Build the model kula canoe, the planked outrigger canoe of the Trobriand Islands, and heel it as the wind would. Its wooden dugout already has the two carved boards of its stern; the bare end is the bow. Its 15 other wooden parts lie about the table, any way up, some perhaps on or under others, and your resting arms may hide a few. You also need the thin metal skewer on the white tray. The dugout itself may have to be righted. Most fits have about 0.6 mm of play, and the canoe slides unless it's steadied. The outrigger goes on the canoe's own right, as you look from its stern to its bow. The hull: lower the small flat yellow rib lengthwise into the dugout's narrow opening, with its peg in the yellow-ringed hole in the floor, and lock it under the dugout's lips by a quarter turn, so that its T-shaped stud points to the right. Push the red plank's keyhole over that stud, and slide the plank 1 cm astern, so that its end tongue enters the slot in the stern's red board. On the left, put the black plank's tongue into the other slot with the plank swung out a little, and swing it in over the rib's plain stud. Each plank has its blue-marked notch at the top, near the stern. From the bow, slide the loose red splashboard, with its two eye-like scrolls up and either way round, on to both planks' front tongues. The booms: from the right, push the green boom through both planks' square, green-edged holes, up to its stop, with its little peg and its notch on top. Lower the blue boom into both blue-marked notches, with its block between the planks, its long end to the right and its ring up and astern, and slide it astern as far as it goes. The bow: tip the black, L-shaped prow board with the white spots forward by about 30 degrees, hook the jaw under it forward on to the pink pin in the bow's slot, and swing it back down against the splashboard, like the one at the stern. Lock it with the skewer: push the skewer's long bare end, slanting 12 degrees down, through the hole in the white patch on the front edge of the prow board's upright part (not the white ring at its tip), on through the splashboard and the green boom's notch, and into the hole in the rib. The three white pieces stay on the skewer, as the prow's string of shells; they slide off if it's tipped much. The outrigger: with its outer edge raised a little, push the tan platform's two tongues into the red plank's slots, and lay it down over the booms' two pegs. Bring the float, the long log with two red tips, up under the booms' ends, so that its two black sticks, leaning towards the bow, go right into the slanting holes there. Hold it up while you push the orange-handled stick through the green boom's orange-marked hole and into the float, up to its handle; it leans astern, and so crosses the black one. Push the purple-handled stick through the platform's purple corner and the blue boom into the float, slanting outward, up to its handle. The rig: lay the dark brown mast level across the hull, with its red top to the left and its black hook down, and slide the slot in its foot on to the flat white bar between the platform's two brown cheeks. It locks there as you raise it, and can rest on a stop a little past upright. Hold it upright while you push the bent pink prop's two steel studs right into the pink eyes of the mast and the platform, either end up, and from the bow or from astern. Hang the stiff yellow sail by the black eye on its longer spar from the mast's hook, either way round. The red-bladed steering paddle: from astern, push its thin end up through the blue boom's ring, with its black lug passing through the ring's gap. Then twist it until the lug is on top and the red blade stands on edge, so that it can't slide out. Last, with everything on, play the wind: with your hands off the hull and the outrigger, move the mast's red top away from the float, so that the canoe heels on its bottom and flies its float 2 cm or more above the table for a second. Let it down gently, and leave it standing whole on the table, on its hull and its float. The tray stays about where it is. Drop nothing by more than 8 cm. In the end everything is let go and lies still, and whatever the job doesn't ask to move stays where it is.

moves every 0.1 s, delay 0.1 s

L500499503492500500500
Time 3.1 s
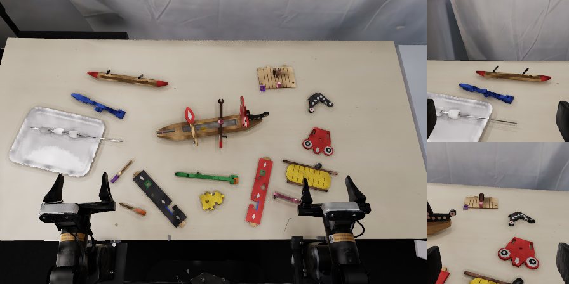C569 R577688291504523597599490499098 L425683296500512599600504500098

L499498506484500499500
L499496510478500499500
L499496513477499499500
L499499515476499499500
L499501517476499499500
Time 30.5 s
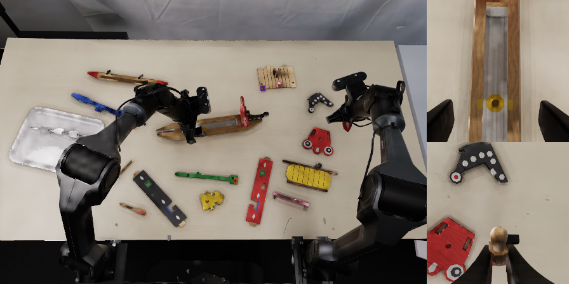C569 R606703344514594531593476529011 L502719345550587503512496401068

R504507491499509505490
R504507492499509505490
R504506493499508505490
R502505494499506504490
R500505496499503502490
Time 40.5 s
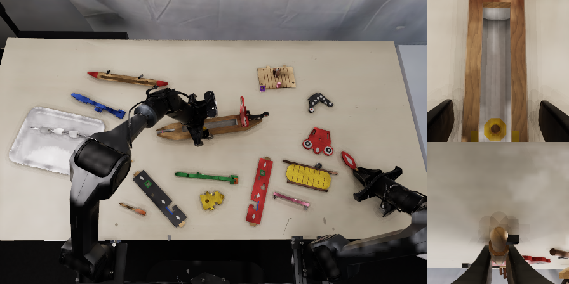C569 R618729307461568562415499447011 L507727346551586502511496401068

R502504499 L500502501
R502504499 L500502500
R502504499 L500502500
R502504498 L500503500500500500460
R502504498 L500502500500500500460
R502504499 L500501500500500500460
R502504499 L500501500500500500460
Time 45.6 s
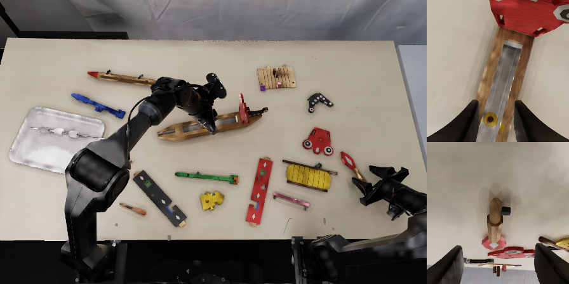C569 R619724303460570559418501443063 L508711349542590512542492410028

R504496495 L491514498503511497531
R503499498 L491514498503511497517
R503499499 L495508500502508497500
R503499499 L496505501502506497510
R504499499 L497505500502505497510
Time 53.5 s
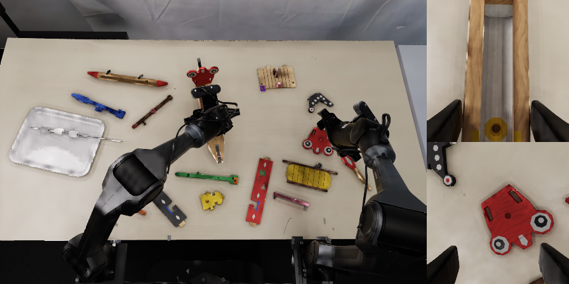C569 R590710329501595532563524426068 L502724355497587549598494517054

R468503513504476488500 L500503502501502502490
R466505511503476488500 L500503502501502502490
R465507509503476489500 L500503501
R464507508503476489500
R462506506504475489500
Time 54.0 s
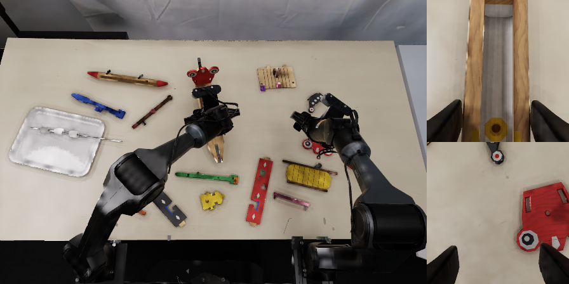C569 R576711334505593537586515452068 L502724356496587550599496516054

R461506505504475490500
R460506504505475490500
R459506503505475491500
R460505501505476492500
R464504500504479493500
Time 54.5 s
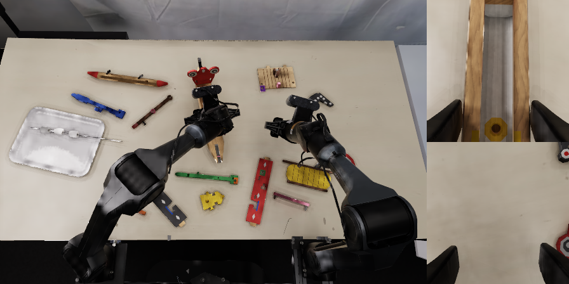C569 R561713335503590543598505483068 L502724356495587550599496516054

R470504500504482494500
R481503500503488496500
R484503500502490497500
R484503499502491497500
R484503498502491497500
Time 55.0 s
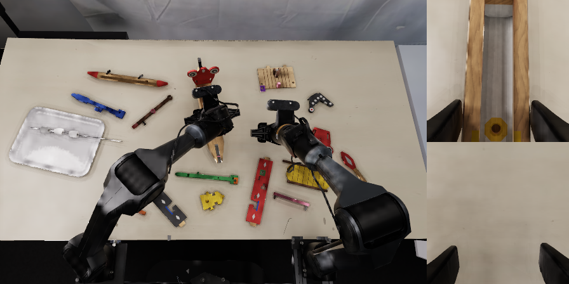C569 R552714335500589546600499501068 L502724356495587550599496516054

R485502499502491498500
R487502499502492499500
R487502499502493499500
R487503499502493498500
R487503499502493498500
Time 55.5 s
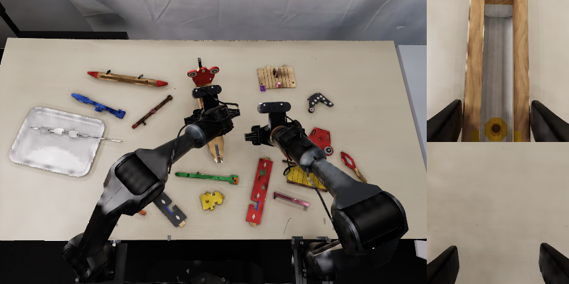C569 R548714334499588548599496511068 L502724356496587550599496516054

R491502499501495499500
R494502499501497500500
R495502500
R495502500
R495502500
R496501500
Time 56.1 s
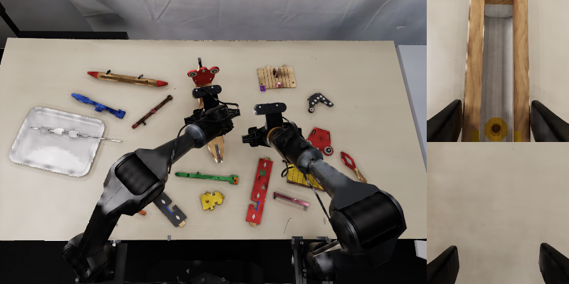C569 R546714334498587548599495514068 L502724356496587550599496516054

R497501500
hold
hold
hold
hold
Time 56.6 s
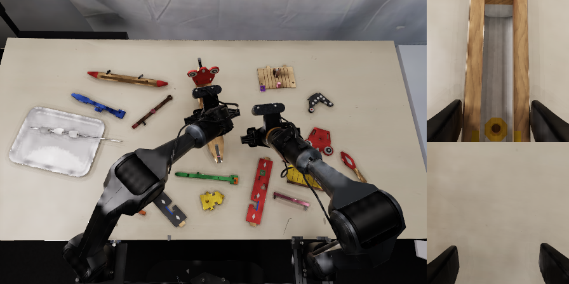C569 R545714334497587549599495515068 L502724356496587550599496515054

hold
L500503500
L501506500
L501508500
L501509500
L501508500
L501507500
L501506500
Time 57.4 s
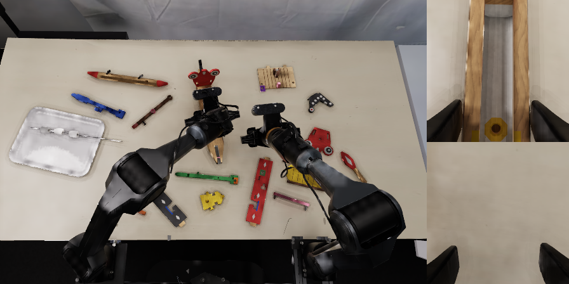C569 R545714334497587549599495515068 L502727356496587550599497515054

L500504500
L500504499
L500503499
L500503499
L500503499
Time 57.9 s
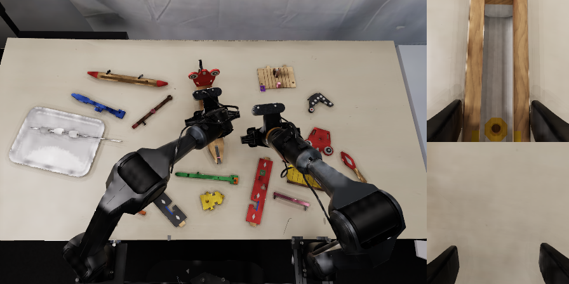C569 R545714334497587549599495515068 L503728356496586550599496515054

L500503499
L500503499
L500503499
L500503499
L499502499
L500502499
L500502499
L499502499
L500502499
L500502499
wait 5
L500501499500501500514
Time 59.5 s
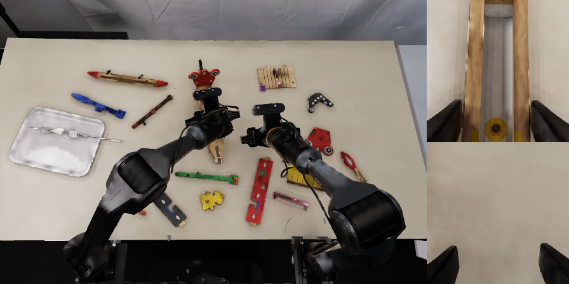C569 R545714334497587549599495515068 L503728356496586551599496515054

L500501499500501500513
L500501499500500500510
hold
L499497501
L499497501
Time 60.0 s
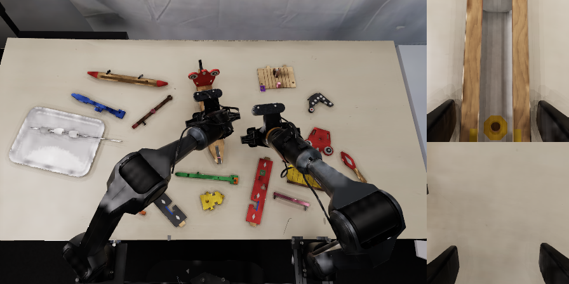C569 R545714334497587549599495515068 L503729356496586550599496515065

L499484498
L499470495
L498465494500506502500
L498466493499513503500
L497473493498519504500
L495480493498522505500
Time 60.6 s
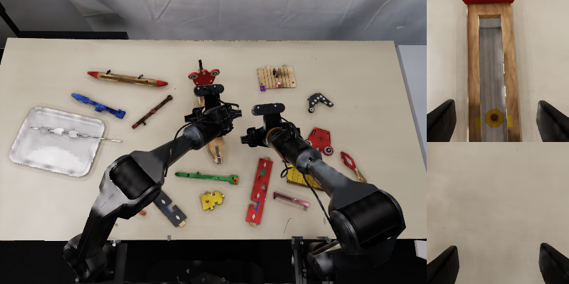C569 R545714334497587549599495515068 L504719355500586551600497506065

L494485492499523505500
L495486492499523504500
L496488487499523503496
L497490484499523502500
L497492480499523501500
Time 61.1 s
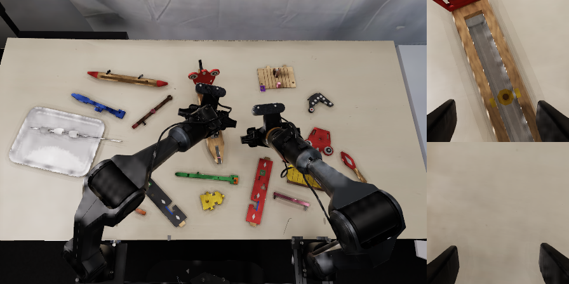C569 R545714334497587549599495515068 L502714350509588547596504474063

L498494478499524501500
L501496472498524500500
L504499467498523500500
L508502463497522500495
L510504461497521500495
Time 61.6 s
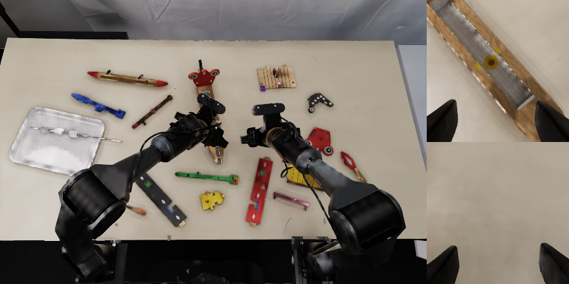C569 R545714334497587549599495515068 L502714339521590538582505444061

L511502468497516500500
L512503467497515499500
L512503464497516499500
L511504465497515499500
L510504463497516499500
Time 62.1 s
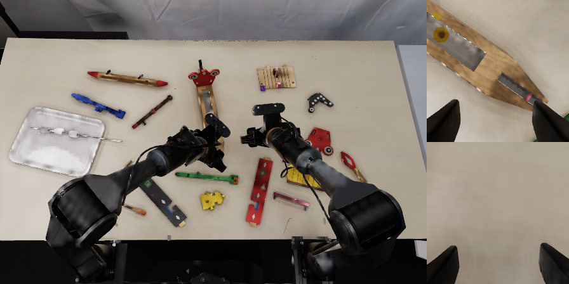C569 R545714334497587549599495515068 L506717323527593527566502425058

L508504461497516499500
L507503464498515499500
R486498506 L506503466498514499500
R473495511500499500500 L505503467498514498500
R463492516 L505503465498514498500
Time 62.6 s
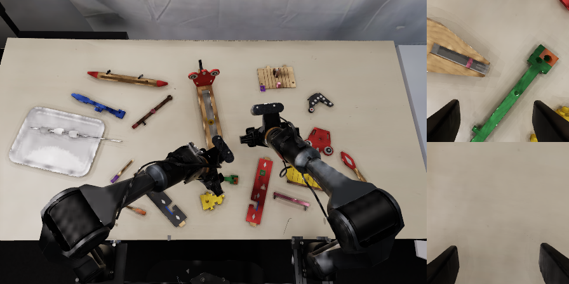C569 R543715335497587549599495516068 L508720308530594516549499413058

R472492513 L504501475499510498500
R472493511500501501500 L503501474499510498500
R469493511 L502502472499512498500
R462492512 L501503466498514498500
R471493508500501501500 L501502474498511498500
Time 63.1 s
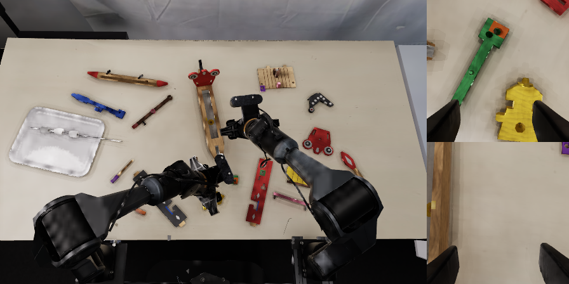C569 R529713340496587549598495517068 L509722295532594508533496406058

R471495506 L502499487499506498500
R468496506501501501500 L503497496
R465496507 L503496500
R471495506 L503496500
R479502507 L503497500
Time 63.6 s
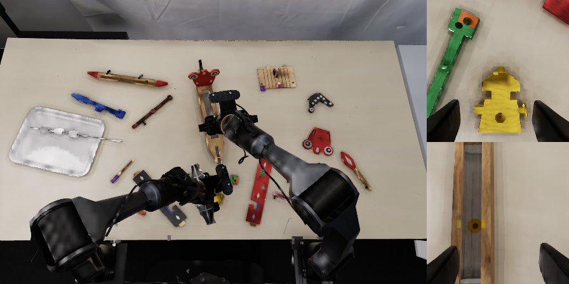C569 R514712343494587550598497518068 L508723290533594504526495404058

R488507509 L503497500
R492510509 L503498500
R494508508 L502498500
R493505508
R493502508
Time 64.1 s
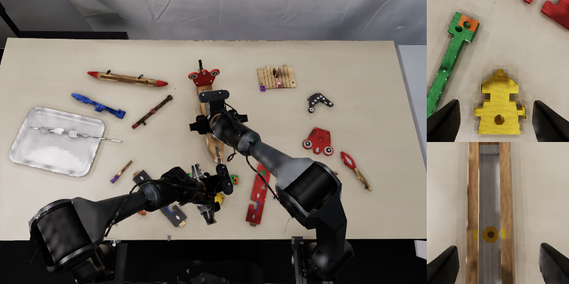C569 R509717345495587549598496517068 L509723290534594504526494404058

R493501507
R493501507
R493501507
R494500506
R495497505
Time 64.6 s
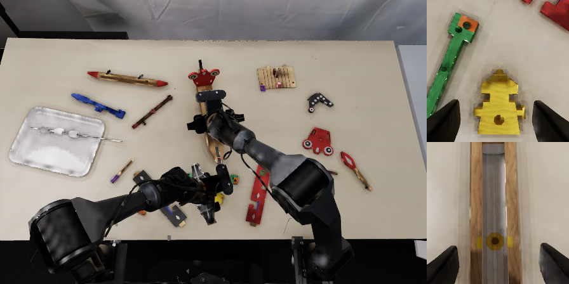C569 R508720347496587549598495517068 L509722290534594504526494404058

R496495504502500502500
R497494504502500502500
R497495504
R498495503
R498495503
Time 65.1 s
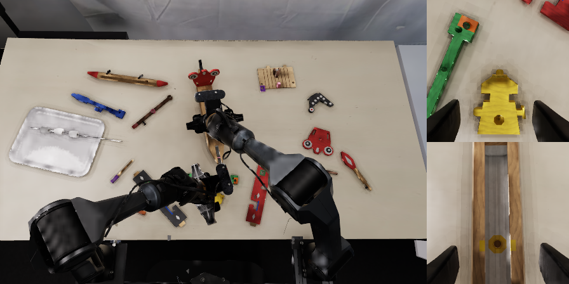C569 R507720347495587549598496517068 L509722290534594504526494404058

R499496502
R499497502
R499498501
R500498501
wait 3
R499507507
R498515514501500501500
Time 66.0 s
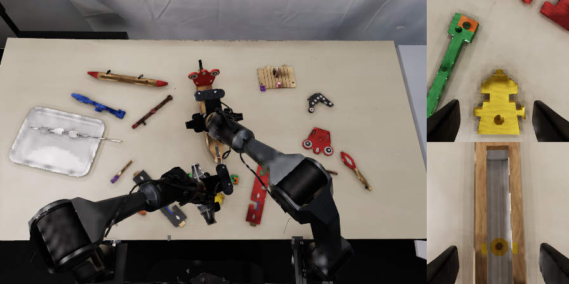C569 R506719348494586550598496517068 L509722290534594504526494404058

R499515512
R501518510
R502519510
R501516509
R502514507
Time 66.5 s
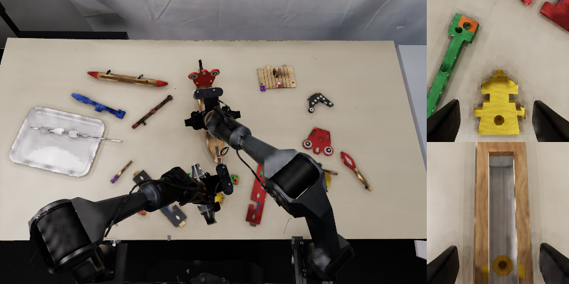C569 R505724352493586551598497518068 L509722290534594504526495404058

R502510504
R502506503
R502505502
R503505501
R503505500
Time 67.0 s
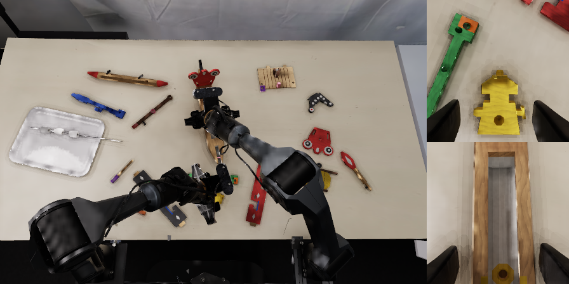C569 R505726354493586551598497518068 L509722290534594504526495404058

R503505500
R503505500499501499460
R502503500499501499460
R501502500500501500460
R501502499500500500460
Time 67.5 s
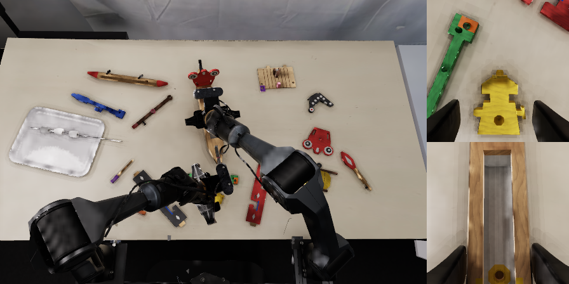C569 R505727354494586551598497517053 L509722290534594504526495404058

R501502499500500500460
R501490499
R501478498
R501479499
R500481499
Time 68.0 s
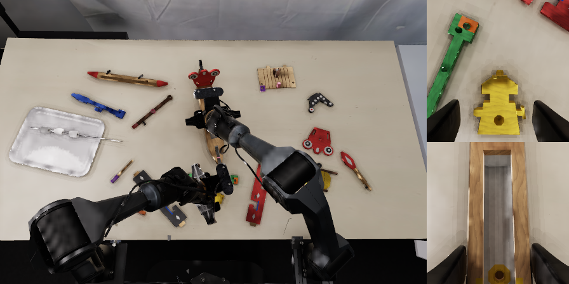C569 R506727353495586550599496517054 L509722290534594504526495404058

R498482502
R497483503
R497483503
R497483503
R497485503
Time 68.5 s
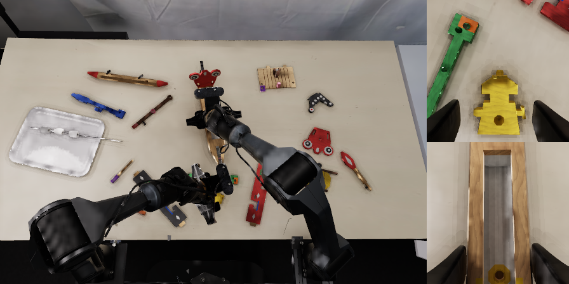C569 R506725353495587549599496517054 L509722290534594504526495404058

R497490503
R498495502
hold
hold
hold
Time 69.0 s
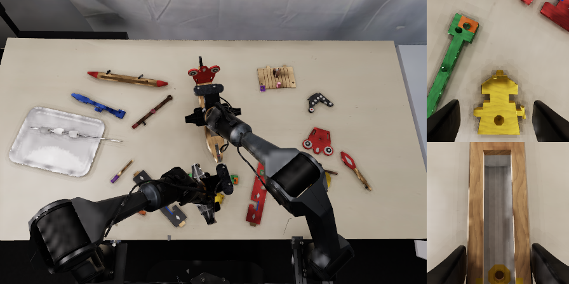C569 R505722353494586551599497517054 L509722290534594504526495404058

R501500496500493500490
R501499492500485499490
R501498490500479499490
R500499489501478500490
R499499490501478501490
R499499490501480501490
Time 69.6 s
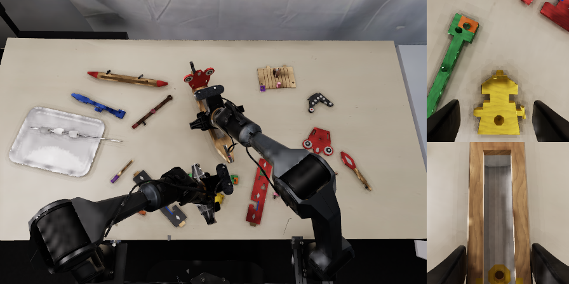C569 R507721350484587547592496538054 L509722290534594504526495404058

R499500491502481501490
R499500491502481500490
R500500491502481500490
R500500492501482500490
R501500491501482501490
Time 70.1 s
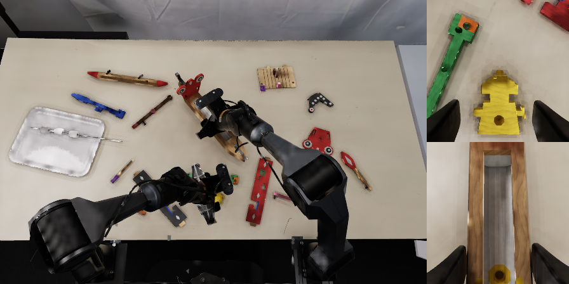C569 R507721346471587540578497562054 L509722290534594504526495404058

R501501489501481500490
R502503487500479500490
R502504486499478500490
R502505485499478500490
R502505484499477499490
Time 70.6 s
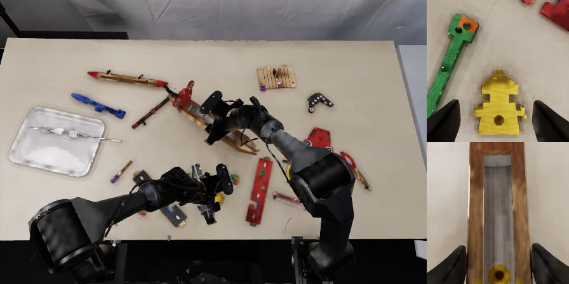C569 R508720344460586531556496582054 L509722290534594504526495404058

R502506483499477499490
R502507482498477499490
R502508483498477500490
R501508483498477500490
R500509484497478500490
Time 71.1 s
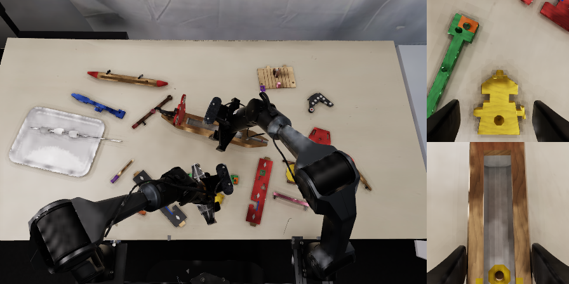C569 R509720339453586518526494596054 L509722290534594504526495404058

R500510485497480500490
R500510486496484500490
R500509487497485500490
R500509487496485500490
R500509486496485500490
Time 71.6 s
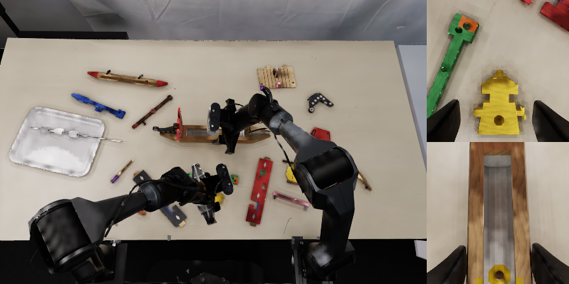C569 R509721336450586506501494600054 L509722290534594504526495404058

R501508488496490500490
R501508491496495500490
R500508493496498500490
R500507494496499500490
R500507494496499500490
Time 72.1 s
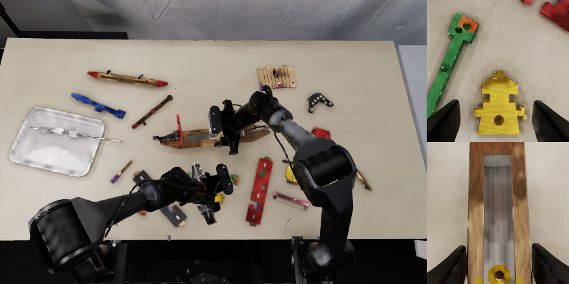C569 R510721334449586501490494599054 L509722290534594504526495404058

R500507494496500500490
R500506495497500500490
R499504496
R499502497
R499501497
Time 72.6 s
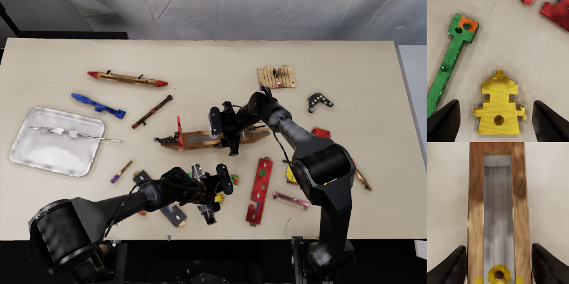C569 R510723333450586499490496599054 L509722290534594504526495404058

R499501498
R500501498
hold
hold
hold
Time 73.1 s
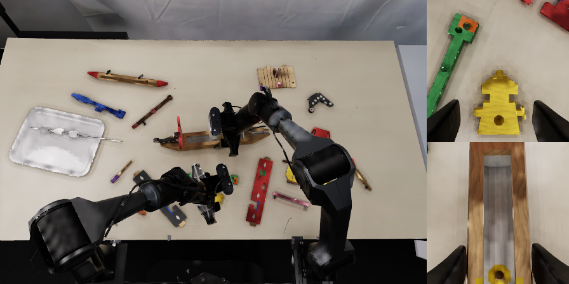C569 R510723333449586498490497599054 L509722290534594504526495404058

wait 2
R499503500
R499506499
R499508499
R499509500
R499509502
R499508503
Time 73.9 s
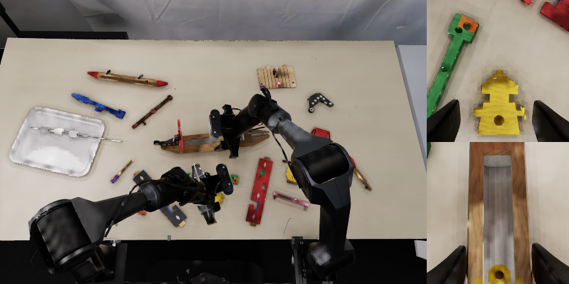C569 R510725332449586496490498599054 L509722290534594504526495404058

R499507503
R499505503
R499503503
R499502503
R499502503
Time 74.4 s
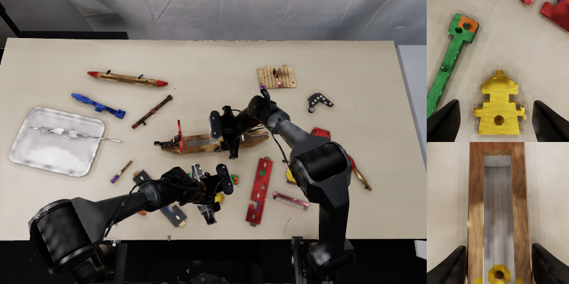C569 R510727332449586497490498599054 L509722290534594504526495404058

R499502503
R499502502
R500502502
R500502501
hold
R500501500499500500514 L501499499
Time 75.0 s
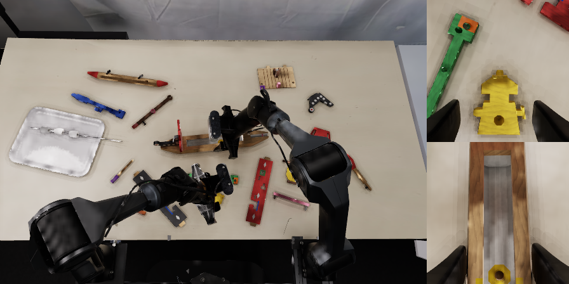C569 R509727332449586497490497599054 L509722290534594504526495404058

R500501500499500500511 L502497498502500500500
R502495500499500500508 L502497498
R503490500 L501498500
R503487500
R504485499
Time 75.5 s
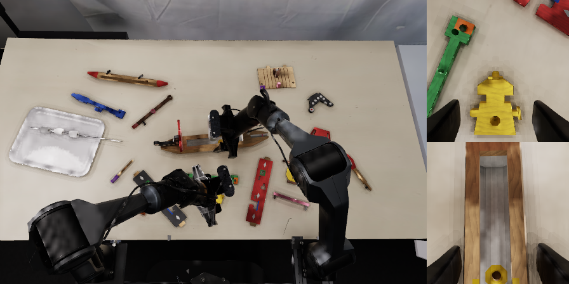C569 R509727333449586498490497599063 L510722289534594505526495403058

R505484499
R506485499
R506485499
R506485500
R506488500
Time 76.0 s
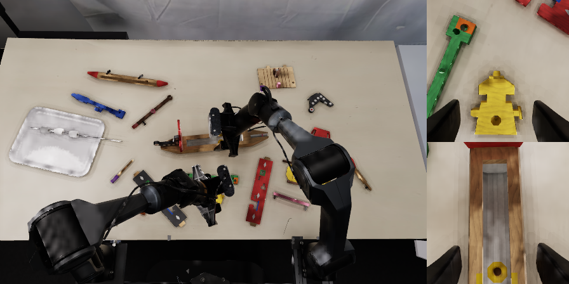C569 R509723333449586498490497599063 L510722289534594505526496403058

R505491500
R505493499
R505494499
R505494499
R505494499
R504496499
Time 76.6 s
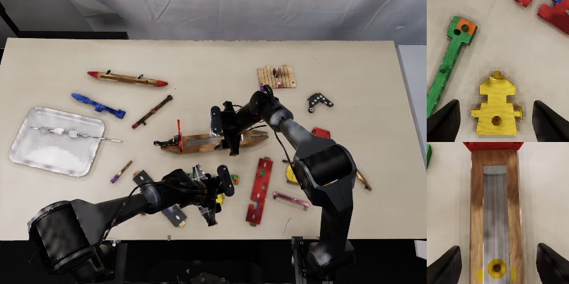C569 R510721333449586497490497599063 L510722289534594505526496403058

R502497500
hold
hold
hold
hold
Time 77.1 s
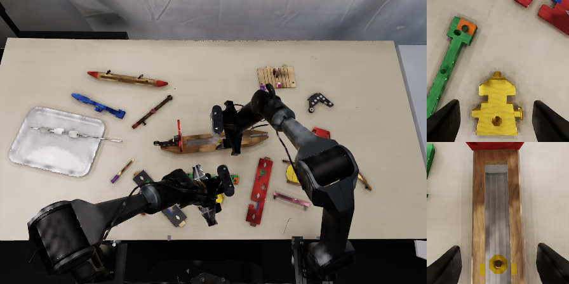C569 R511720333449586497490498599063 L510722289534594505526496403058

L504510501
L508521502
L507519501
L505520500
L505520500
L505519500
